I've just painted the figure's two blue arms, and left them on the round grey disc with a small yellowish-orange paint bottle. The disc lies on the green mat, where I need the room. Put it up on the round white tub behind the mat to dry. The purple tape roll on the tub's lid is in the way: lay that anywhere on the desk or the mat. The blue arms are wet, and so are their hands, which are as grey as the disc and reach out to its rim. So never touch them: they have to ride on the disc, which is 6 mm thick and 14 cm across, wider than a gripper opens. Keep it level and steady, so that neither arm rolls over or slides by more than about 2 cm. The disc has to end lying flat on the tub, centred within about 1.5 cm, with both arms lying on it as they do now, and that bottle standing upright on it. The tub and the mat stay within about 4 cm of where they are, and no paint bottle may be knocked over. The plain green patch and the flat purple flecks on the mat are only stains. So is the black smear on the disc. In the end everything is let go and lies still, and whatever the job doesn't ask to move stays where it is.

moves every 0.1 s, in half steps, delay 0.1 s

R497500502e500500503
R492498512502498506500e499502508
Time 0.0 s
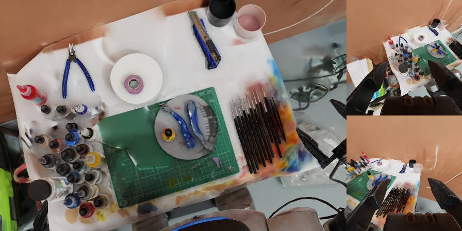C581 R567667273440523576579503562083e569677208 L435651236511560579599499487082e445643168

R482498522503496513500e500506516
R472496535503492520500e500508526
R458492546504488525500e499510534
R444490555504486530500e498510542
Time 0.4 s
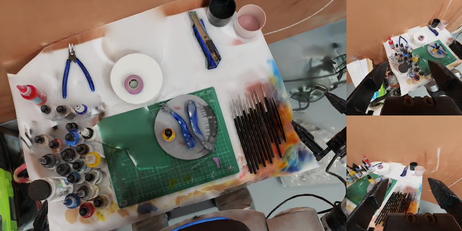C581 R563666278436517575577508563083e569678212 L435651236511560579599499487082e445643168

R429490562501484533500e496510549
R416490564497480535500e494508556
R401490566493476533500e491506563
R386492562489472532500e488504568
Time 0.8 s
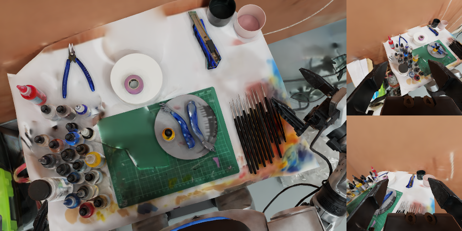C581 R552665290428503570569521570083e568680221 L435651236511560579599499487082e445643168

R371494556483470526500e486500572
R359496548481468521500e483494575
R349500535477466513500e481488576
R342506520474464503500e478484576
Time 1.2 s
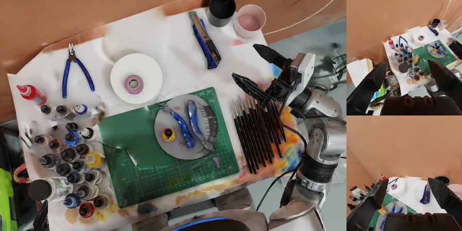C581 R530664301418498557553537576083e565679234 L435651236511560579599499487082e445643168

R343514505474464493500e476478575
R347524491475466481500e473472572
R359534479478468472500e471468569
R374542470481470464500e471464566
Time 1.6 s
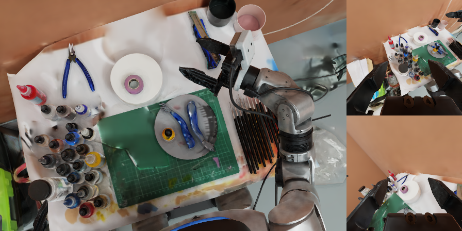C581 R503666303409511540540546579083e560675247 L435651236511560579599499487082e445643168

R393552465485476456500e472460561
R414560466490480452500e472456555
R436560471495484448500e471454551
R460560478501488446500e472454545
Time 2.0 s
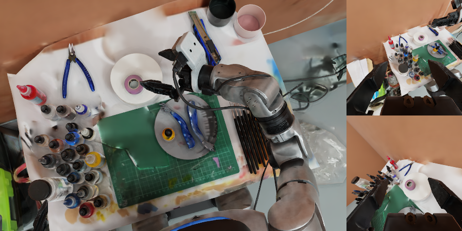C581 R486676298412539526542541581083e556668258 L435651236511560579599499487082e445643168

R479556486505492445500e475454540
R496550495510496449500e478456533
R508542504511498453500e481458528
R515532509513500459500e483462524
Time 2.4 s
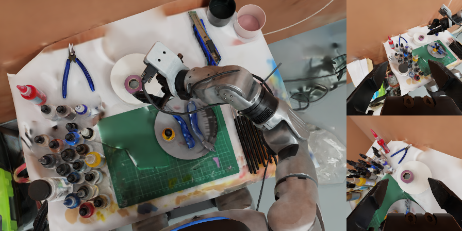C581 R483687296429566525549522584083e551661265 L435651236511560579599499487082e445643168

R517520515514502463500e483464521
R515510516512502470500e485470517
R512500516511502478500e489476512
R508494514508502488500e493484508
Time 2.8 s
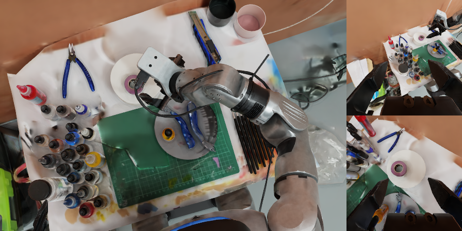C581 R486693298446579530553504585083e549656268 L435651236511560579599499487082e445643168

R500486510e497488505
R495482509
R492480509
R491478507
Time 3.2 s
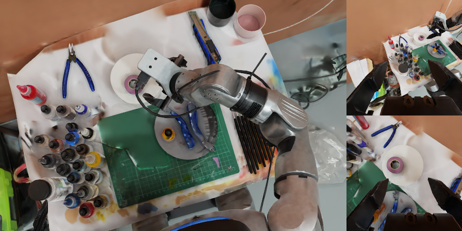C581 R488695298450581531553500585083e549655268 L435651236511560579599499487082e445643168

R491478507
R489476509504500505500
R492482506
R495488504
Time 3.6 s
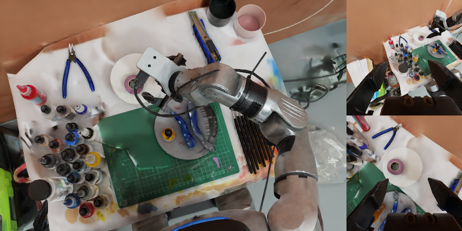C581 R487693299449580532553500585083e549655268 L435651236511560579599499487082e445643168

R498496501
hold
hold
hold
R488498497499492498482
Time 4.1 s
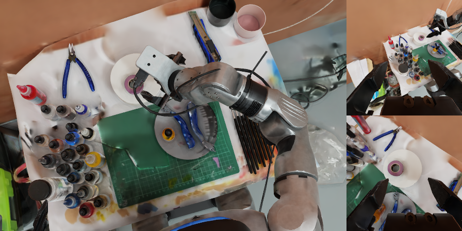C581 R487692299449580532553500585083e548654269 L435651236511560579599499487082e445643168

R478498492496486495482
R473504488497482492490
R474510487497482490500
R478518492498482491500
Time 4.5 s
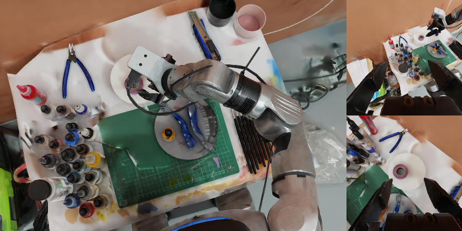C581 R483691298447581527546501589065e545651270 L435651236511560579599499487082e445643168

R481526495498484491500
R482532496499486493500
R479530496499486493500
R483524498499488493500
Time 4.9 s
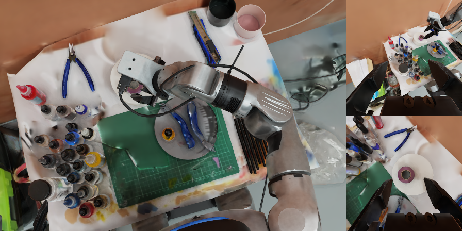C581 R478694296448583520537501593065e540649270 L435651236511560579599499487082e445643168

R490524503501492494500
R497528505
R497526505
R495526504502500499495
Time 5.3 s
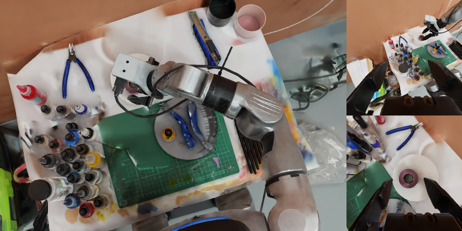C581 R476698296449584517533501594065e536649270 L435651236511560579599499487082e445643168

R495524504502500499495
R498520504
R500516503
R503514500
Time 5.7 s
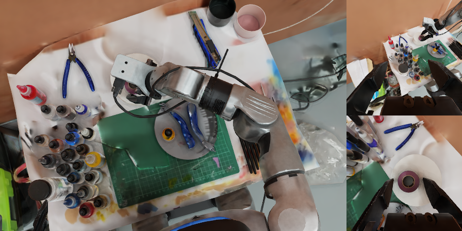C581 R475700297448584517534501594061e535650269 L435651236511560579599499487082e445643168

R502510499500498497469
R502508499500498497469
R503508500502500496482
R500506500503500498490
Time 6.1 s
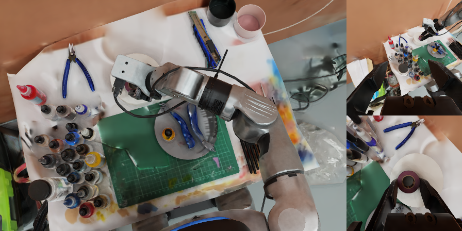C581 R475701297449584517533502594040e535651269 L435651236511560579599499487082e445643168

R502504499502498499490
R502504499502498499490
R502496499
R503488500
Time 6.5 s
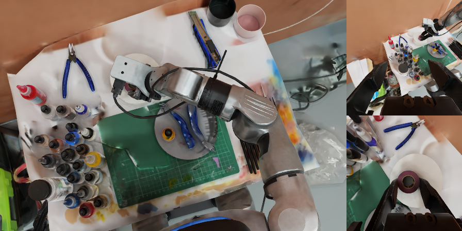C581 R475701297449584517533500594040e535651269 L435651236511560579599499487082e445643168

R507478499
R512470503
R511464501
R504474499
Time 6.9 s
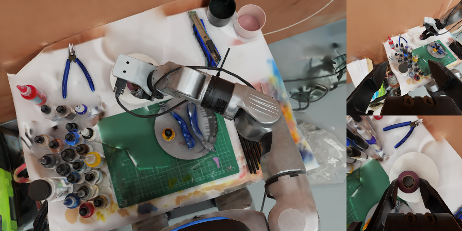C581 R477699297450585518533499595040e536650269 L435651236511560579599499487082e445643168

R498482497
R494488499
R496488501
R497490502
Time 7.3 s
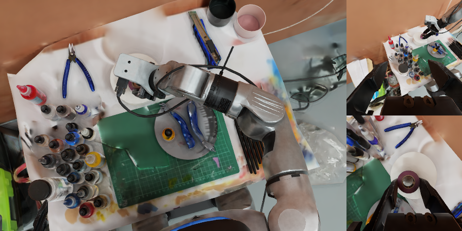C581 R478698296450585517532499595040e537649270 L435651236511560579599499487082e445643168

R497490502
R496492501
R498494501
hold
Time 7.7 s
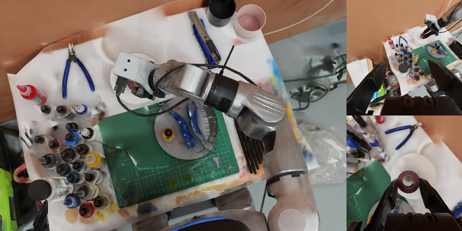C581 R477696297449584517533500595040e537649270 L435651236511560579599499487082e445643168

hold
hold
R508500504 L506502511502502499500
R515500509 L513506520502504499500
R520502509 L518510526502506499500
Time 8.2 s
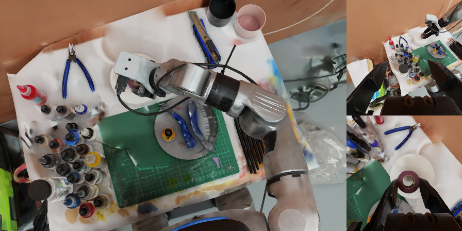C581 R478696297449584518533500594040e538648270 L435651236510560580599499487082e444643168

R520504509 L521512527502508499500e495494504
R523506510 L522514528502508499500e497492502
R524506511 L524510530503508498500
R524506511 L524508530504508499500
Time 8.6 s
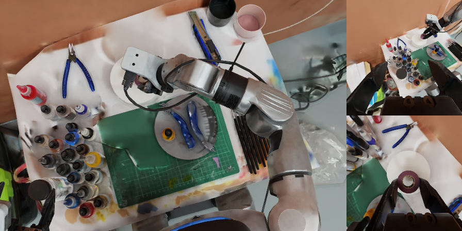C581 R482695299449584517533501594040e541648271 L438653241513558580599499485082e443643170

R516506508 L519506521502506499500
R517506509 L519506521502506499500
R522506511 L520506525502508499500
R527506514 L522508528504508499500
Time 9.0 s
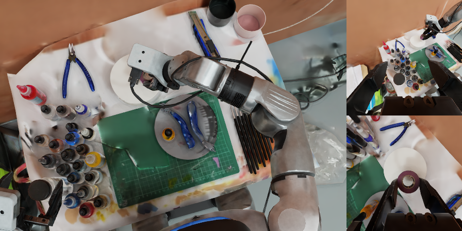C581 R485695301448584517533501594040e543647271 L440654245516557580598498482082e442644171

R526508513 L522510528504508499500
R526508513 L525508529504508499500
R526508513 L525508529504508499500
R524506511 L524508527504508499500
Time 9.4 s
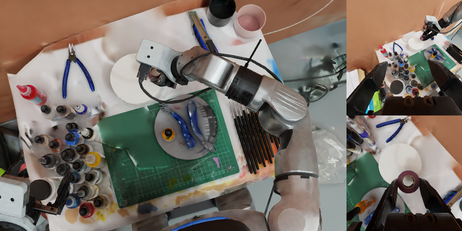C581 R489696303448584517533501594040e546647271 L444656250519555581598498479082e440644173

R524506511 L523508525504508499500
R524508511 L524508527503508500500
R526510513 L527508527504508499500
R526510513 L527508527504508499500
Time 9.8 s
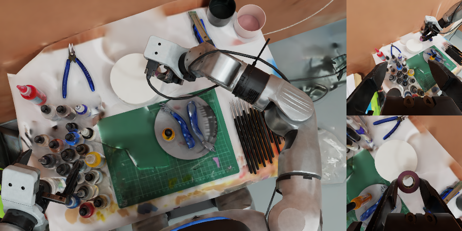C581 R492696305448584517533501595040e549646271 L447658254522554582597498475082e439644176

R528510516 L527506527504508499500
R528510516 L527506527504508499500
R528510516 L527506527504508499500
R522510511 L521504519504506499500
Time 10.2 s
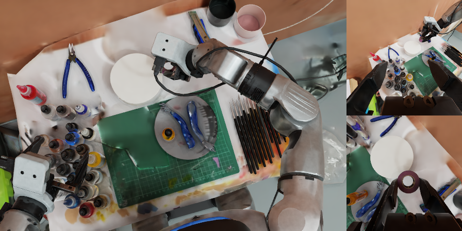C581 R496696307448584517532501595040e551646271 L450660259525552582596498472082e437643178

R520516509 L521504519504506499500
R520522509 L522506521504508499500
R523526513 L526506523504508499500
R523526513 L526506526506508501500
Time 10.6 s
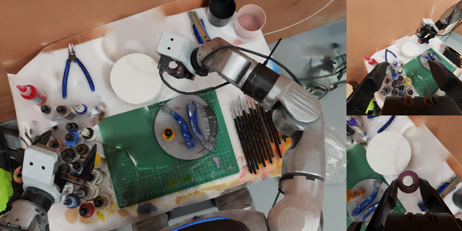C581 R498698308448584517532501595040e552647270 L454661262528550582595497469082e436642181

R523526513 L526506526506506501500
R522528511 L526506526506506501500
R517524509 L521504519506506501500
R511526504 L522504518507506499500
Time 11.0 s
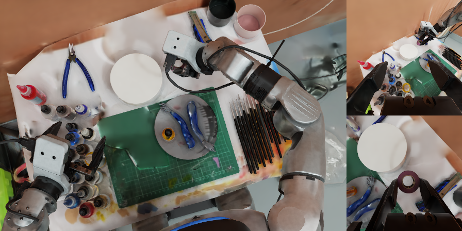C581 R501702310448584517533501594040e552648270 L457663266531549582594497466082e435640184

R508528501 L522504518508506501500
R508530501 L526506517507508502500
R507528502 L526504517507508502500
R506526501 L525504516506506501500
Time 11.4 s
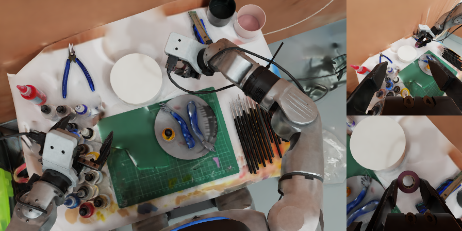C581 R502705310448584518533501594040e552650270 L461665269533547582593497464082e434638187

R507524499 L521502514506506501500
R507524499 L520500512506506501500
R507522499 L517498512506504501500
R507522499 L517498512506504501500
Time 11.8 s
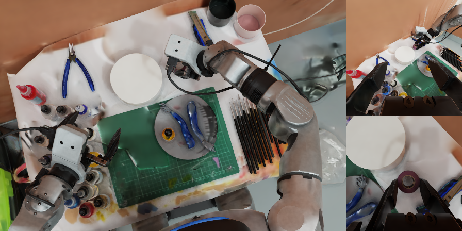C581 R502708310448583518533501594040e551652269 L464667271536546581592497461082e433635190

R507520499 L516496510506504501500
R506518498 L516496510507504499500
R507516499 L512494508506504501500
R507516499 L511494507506504501500
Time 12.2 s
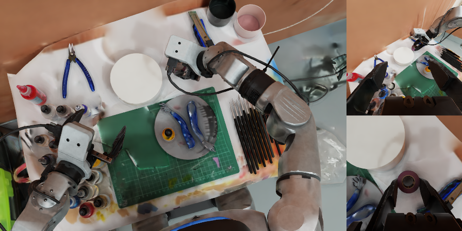C581 R502710311448583518533501594040e550653269 L466668272537545581591497460082e433632193

R506516498 L511496507
R508514497 L512496506506504501500
R508514497 L512498506506504501500
R508514497 L512498506506504501500
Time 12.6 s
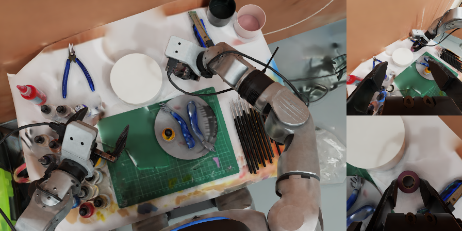C581 R502711311448583518533501594040e549653269 L467669273538544581591497459082e433629196

R508514497 L512498506
R506514498 L512496506
R506514498 L512496506
R506516498 L513496507506504501500
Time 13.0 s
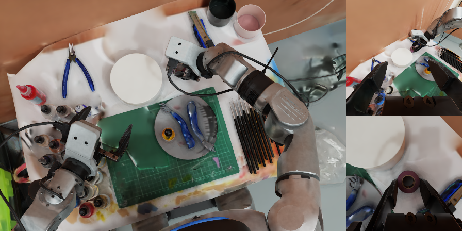C581 R502711311448583518533501594040e549653269 L469670274538544581591498458082e434627198

R508514497 L512496506504504499500
R508512497499500496517 L508492504
R508510497499500496517 L505490503
R508510497499500496512 L504492502
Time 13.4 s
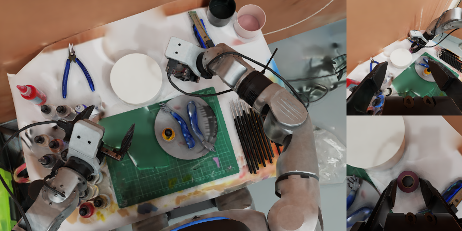C581 R502712311448583518533501594049e549654269 L470670274539543581590498457082e434625201

R506510498 L504494502
R506508498 L504494502
R504506499 L504494502
L503496500
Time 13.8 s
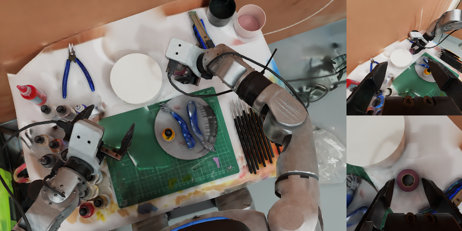C581 R502713310449584518534500594056e549654269 L470670274540543581590498457082e434625201

L503496500
hold
hold
hold
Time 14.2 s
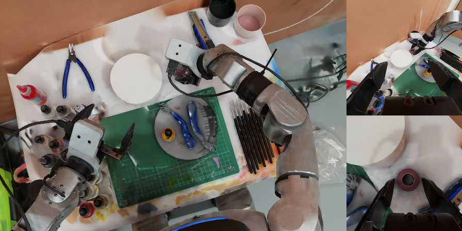C581 R502713310449584518533500594056e549654268 L470669274540542582590499457082e434625201

hold
L498500501e500500500
L496500498e499502496
L492502496500500503500e498504491
L487508493497500505500e497508487
L484516490492498506500e496514482
L484518487491500505500e495518481
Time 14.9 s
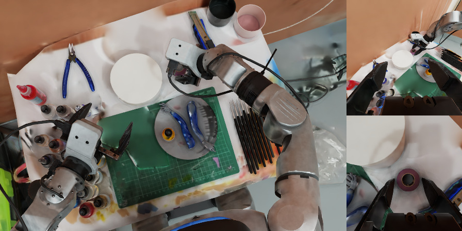C581 R502713310449584518533500594056e549654268 L469669274539542582590501457082e434626199

L489520486491502505500e495522481
L494516489494504505500e494524487
L500518490492506503500e494530489
L508534484484508500500e491542492
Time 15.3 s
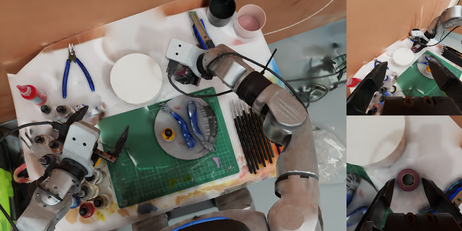C581 R502713310449584518533500594056e549654268 L467669274539543581589503455082e433630196

L515552478476512499500e492544499
L525548477477516500500e492542509
L534546478480520501500e492540516
L542542479481524502500e494540525
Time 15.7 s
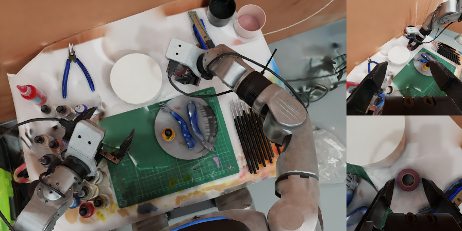C581 R502713310449584518533500594056e549654268 L471673272546548575585499448082e431638197

L549538481481528505500e495536535
L552538479481532508500e498530542
L551538475480532511500e499524547
L547538473480532513500e502518547
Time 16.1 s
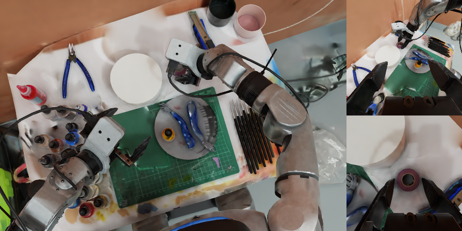C581 R502713310449584518533500594056e549654268 L480676270557554562575497433082e431644203

L543534474481532515500e503514549
L537532473484530518500e505506547
L529530475486526518500e505502542
L521526478488522517500e506498536
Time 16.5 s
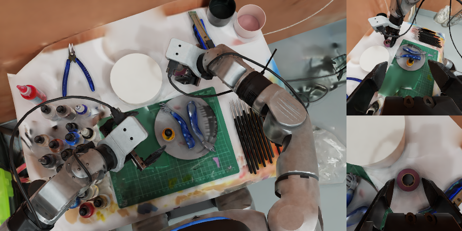C581 R502713310449584518533500594056e549654268 L488680267563563546560498420082e431646212

L517520479490520516500e505498532
L510516484493514513500e504498525
L504512489495508509500e504498515
L502508493497504505500e502498506
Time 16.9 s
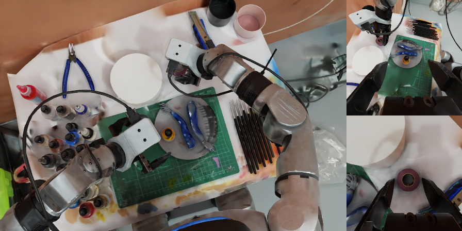C581 R502713310449584518533500594056e549654268 L491682265561570536552499414082e432646217

L502504496
L502502496
L502500496
L503500498
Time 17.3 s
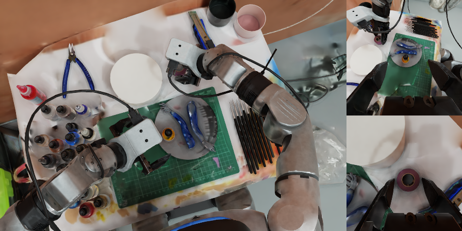C581 R502713310449584518533500594056e549654268 L491683264561572535551499414082e432646218

hold
hold
hold
hold
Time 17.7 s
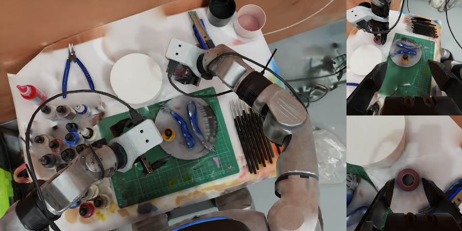C581 R502713310449584518533500594056e549654268 L491683264560572535550499414082e432646218

R504488499 L500506497498502501500
R506476498 L502512493498502504500
R506468495 L502516493497502505500
R503462498 L501518494496502508500
R500466500 L499514496498502507500
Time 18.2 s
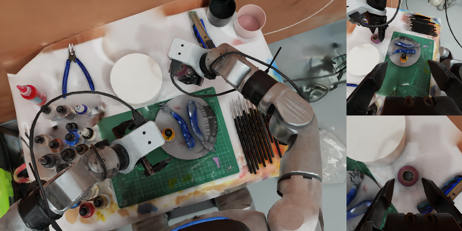C581 R504710310450585517533500594056e552652269 L492685263560573532549498413082e433647219

R505472493498494501514 L498514497498500507500
R514476489500490500514 L498516497498500507500
R519476485500486497508 L501518494496502508500
R519478482500482497500 L501518494496502508500
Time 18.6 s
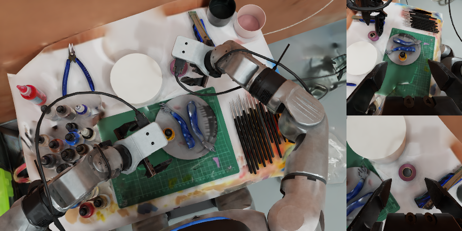C581 R507706309450585516530500596069e555650269 L492687262557576530549498413082e433647220

R521480481499482496500 L499518496498500507500
R515482490502486496500 L498514497
R513486487502486496500 L499514496498500504500
R516488482502486496500 L499516496498502507500
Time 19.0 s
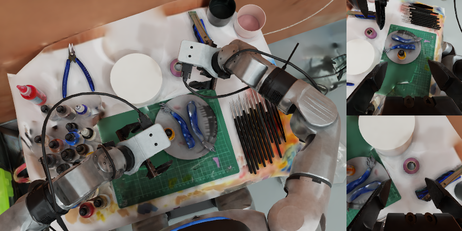C581 R510704305451587510521500598070e559647269 L492690261555578529548499412082e434648222

R522488480502484496500 L501520494496502508500
R520490477500484497500 L499518496496502508500
R521494475500484497500 L498518497496500508500
R516494482500488497500 L497514500498500507500
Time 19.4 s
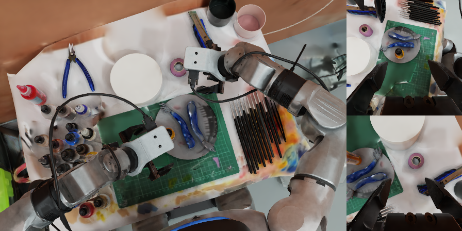C581 R514702302453588506512499599070e563645268 L493692260552581526547499412082e435649224

R515496483500486497500 L497514500497500505500
R517496479502486496500 L498516497497500505500
R520496477502484496500 L499518498498500507500
R519498472501484494500 L497518500499500508500
